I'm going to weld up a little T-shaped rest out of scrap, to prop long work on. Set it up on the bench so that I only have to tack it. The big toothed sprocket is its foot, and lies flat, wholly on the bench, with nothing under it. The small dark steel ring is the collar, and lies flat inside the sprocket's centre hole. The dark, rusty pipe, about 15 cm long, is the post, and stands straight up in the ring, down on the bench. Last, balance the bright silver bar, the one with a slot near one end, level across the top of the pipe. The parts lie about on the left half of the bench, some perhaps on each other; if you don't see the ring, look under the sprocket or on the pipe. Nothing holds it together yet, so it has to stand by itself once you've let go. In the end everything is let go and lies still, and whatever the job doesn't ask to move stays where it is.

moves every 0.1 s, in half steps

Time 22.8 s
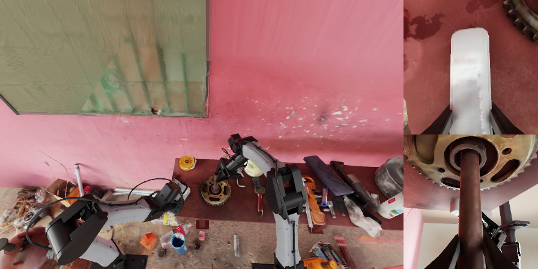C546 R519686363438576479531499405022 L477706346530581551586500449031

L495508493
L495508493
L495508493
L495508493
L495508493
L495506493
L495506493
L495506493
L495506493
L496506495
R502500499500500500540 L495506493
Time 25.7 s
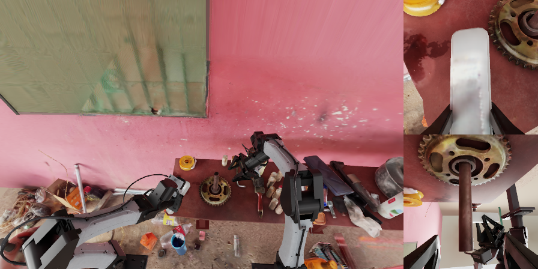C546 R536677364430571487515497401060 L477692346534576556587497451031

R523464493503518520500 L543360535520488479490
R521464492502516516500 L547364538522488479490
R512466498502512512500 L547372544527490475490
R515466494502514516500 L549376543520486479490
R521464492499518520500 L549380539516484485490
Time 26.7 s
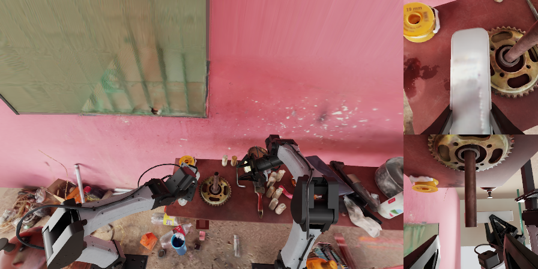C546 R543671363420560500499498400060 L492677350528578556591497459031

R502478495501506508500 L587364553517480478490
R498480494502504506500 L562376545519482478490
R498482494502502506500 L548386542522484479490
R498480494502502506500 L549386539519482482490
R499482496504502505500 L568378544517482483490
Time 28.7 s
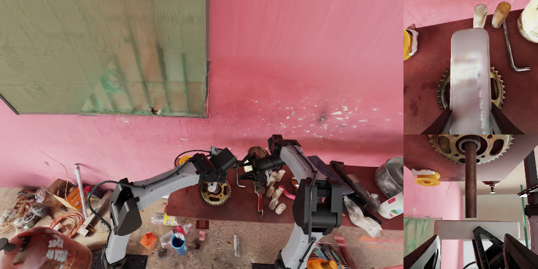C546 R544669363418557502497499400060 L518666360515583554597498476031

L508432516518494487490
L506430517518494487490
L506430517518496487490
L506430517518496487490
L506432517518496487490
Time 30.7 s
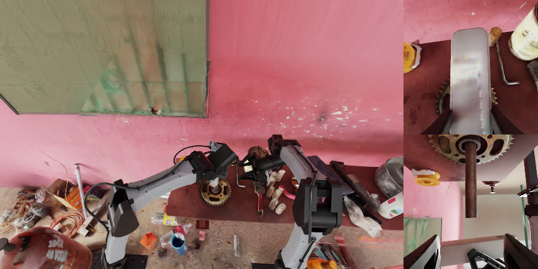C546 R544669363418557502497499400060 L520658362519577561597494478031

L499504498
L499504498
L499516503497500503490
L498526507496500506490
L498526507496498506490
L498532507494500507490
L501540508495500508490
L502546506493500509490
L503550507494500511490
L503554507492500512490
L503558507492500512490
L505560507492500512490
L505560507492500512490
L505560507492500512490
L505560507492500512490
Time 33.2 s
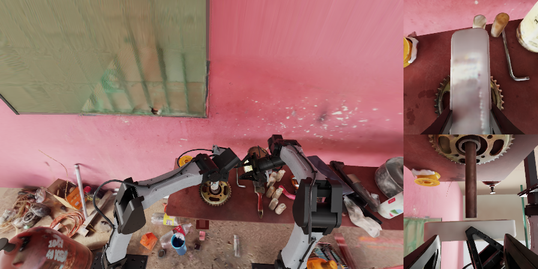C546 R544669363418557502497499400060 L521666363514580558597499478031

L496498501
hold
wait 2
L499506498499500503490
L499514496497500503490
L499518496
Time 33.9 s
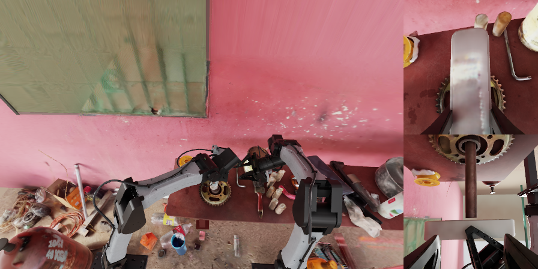C546 R544669363418557502497499400060 L520667363514580558598500478031

L499520496495500504490
L499520496495500504540
L499518498497500503540
L499518498497500503524
L499520496
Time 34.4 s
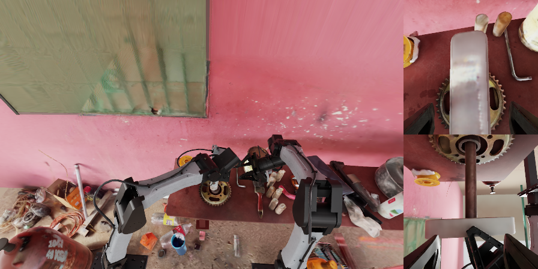C546 R544669363418557502497499400060 L520667363513580558598500478069

L499520496
L500520496
L494516490493502503500
L488512485493502503500
L487490482496502500510
L483468479498502494510
L475446469502504489511
L467430459505504485507
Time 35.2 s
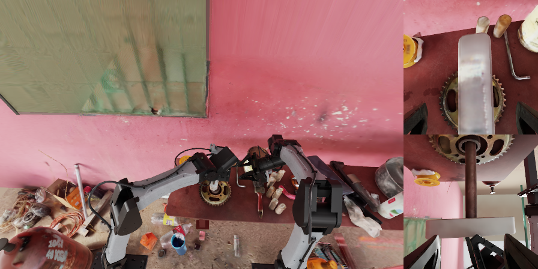C546 R544669363418557502497499400060 L518662362515579559598498478083

L456436446507504484500
L451454439507504484500
L451476439505504490500
L455470444508504488500
L454458451513500484500
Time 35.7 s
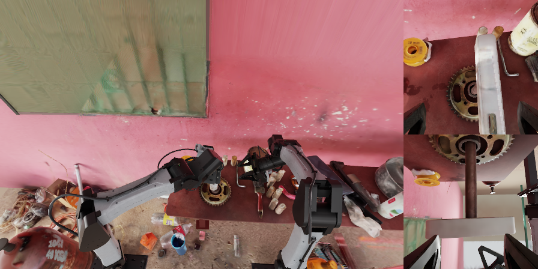C546 R544669363418557502497499400060 L508650354525572565596488476085

L460458462512498487500
L470464471510498488500
L484490480504498494500
L492512484
L499518485
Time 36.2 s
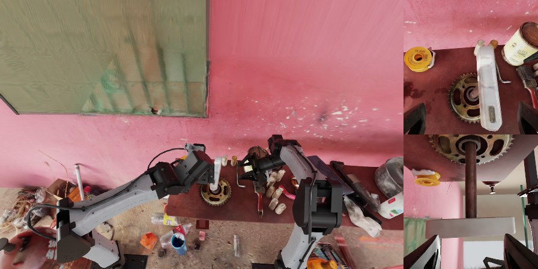C546 R544669363418557502497499400060 L503642351529565570596482477085

L499518485
L499518485
L499518485
L499514487
L499506492
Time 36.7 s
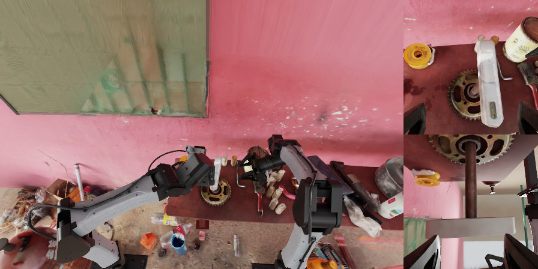C546 R544669363418557502497499400060 L504645350529566569596483476085

L498502494
L497500497
hold
hold
hold
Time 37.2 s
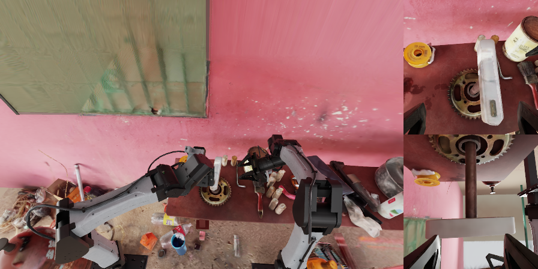C546 R544669363418557502497499400060 L503645349529566569596483477085

hold
hold
hold
hold
hold
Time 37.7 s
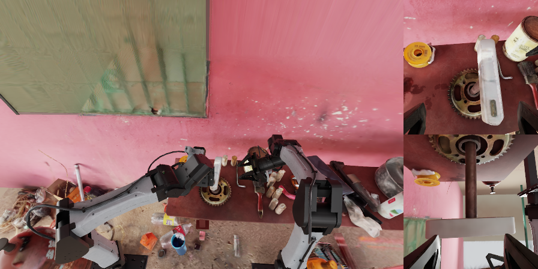C546 R544669363418557502497499400060 L503645349529566569596483477085

hold
hold
hold
hold
hold
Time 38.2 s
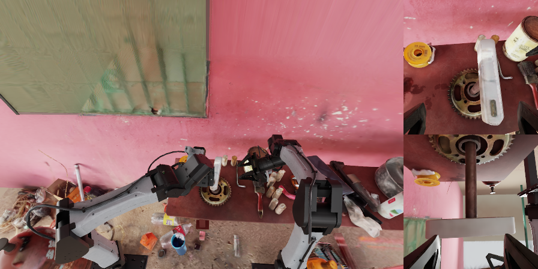C546 R544669363418557502497499400060 L503645349529566569596483477085

done
